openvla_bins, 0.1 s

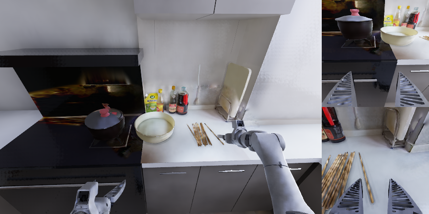R 424 196 860, 7 18 98, 100 5 -8, 75. L -225 336 571, -1 0 100, 100 0 1, 119. Base. Camera 641, 0 -87 -50

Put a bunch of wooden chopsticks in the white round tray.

128 128 128 128 128 128 157 128 128 128 128 128 128 252 131 130 128
